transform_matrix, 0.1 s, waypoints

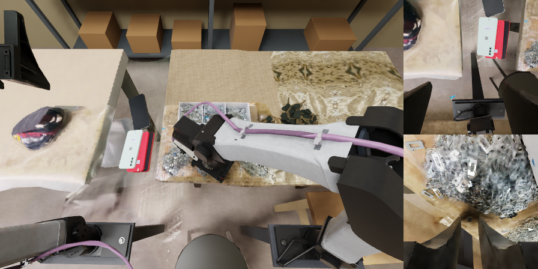R 179 -59 14, 2 -3 -100, 84 -55 4, 21. L 279 339 317, 47 -1 -88, -2 -100 0, 87. Camera 50 -3 571, 43 1 -90, 1 -100 -1
right matrix: 0.549 0.835 0.024 0.179 0.836 -0.549 -0.031 -0.059 -0.013 0.037 -0.999 0.014; gripper: 0.021
left matrix: 0.880 -0.022 0.474 0.279 -0.017 -1.000 -0.015 0.339 0.474 0.005 -0.880 0.317; gripper: 0.087

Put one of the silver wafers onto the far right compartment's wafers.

right matrix: 0.558 0.830 0.029 0.179 0.830 -0.557 -0.029 -0.057 -0.008 0.040 -0.999 0.016; gripper: 0.018
